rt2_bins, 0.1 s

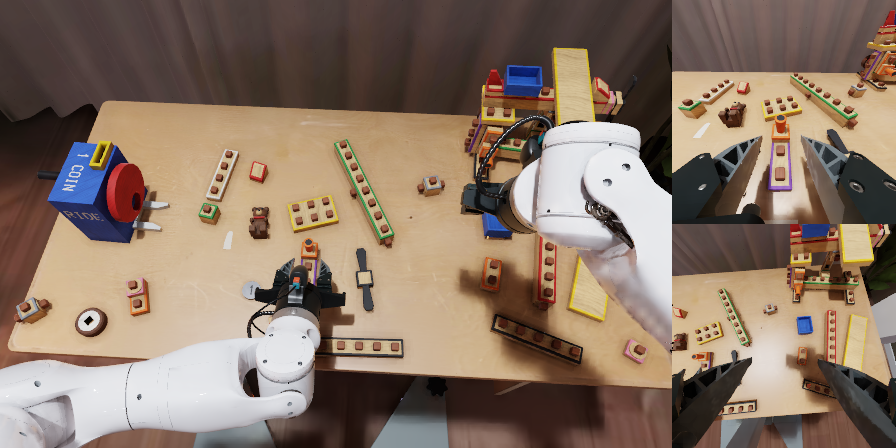R 444 -262 259, 41 -3 -91, -8 -100 0, 81. L 420 30 67, 86 1 -51, 1 -100 0, 46. Camera 105 -46 829, 47 3 -88, 7 -100 0

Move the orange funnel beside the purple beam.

0 128 128 128 128 128 128 0 132 128 126 128 127 128 111
